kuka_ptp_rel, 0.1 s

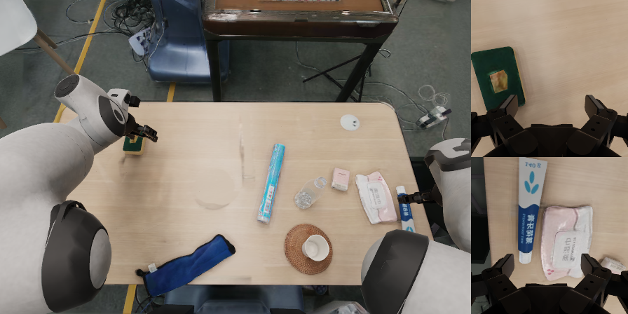R joints 20 28 -58 -126 49 134 54, 455 -560 115, 15 11 -98, -16 98 9, 85. L joints -6 30 16 -108 -31 137 -4, 644 325 106, 11 -20 -97, -18 -97 18, 85. Camera 236 -10 891, 40 1 -91, 4 -100 0

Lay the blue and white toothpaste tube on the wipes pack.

R: PTP_REL {A1 -0.22, A2 1.47, A3 -0.22, A4 1.16, A5 -0.83, A6 -0.40, A7 1.76}
L: PTP_REL {A1 -0.35, A2 1.01, A3 1.00, A4 1.48, A5 1.26, A6 -0.92, A7 -1.97}
L: GRIP(84.5)
